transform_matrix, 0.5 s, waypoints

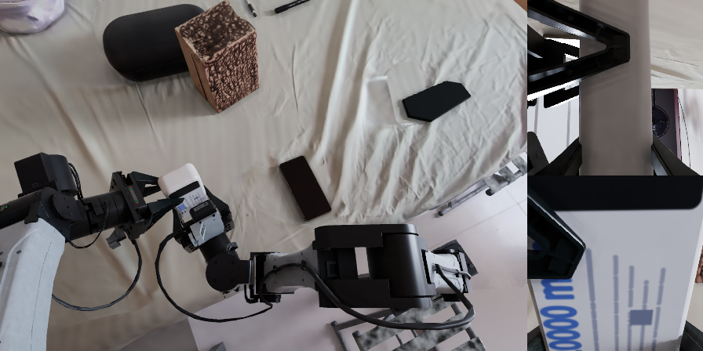R 334 121 119, 99 12 -1, 12 -99 -5, 67. L 339 142 178, 10 -84 -53, 99 12 -1, 38. Camera 119 56 708, 32 -14 -94, -41 -91 0
right matrix: 0.014 0.124 0.992 0.334 -0.050 -0.991 0.125 0.121 0.999 -0.051 -0.008 0.119; gripper: 0.067
left matrix: -0.077 0.992 0.097 0.339 0.525 0.123 -0.842 0.142 -0.848 -0.014 -0.530 0.178; gripper: 0.038

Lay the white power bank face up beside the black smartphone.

right matrix: 0.014 0.125 0.992 0.334 -0.050 -0.991 0.125 0.121 0.999 -0.051 -0.007 0.119; gripper: 0.027
left matrix: -0.077 0.992 0.097 0.339 0.523 0.122 -0.844 0.143 -0.849 -0.014 -0.528 0.180; gripper: 0.062
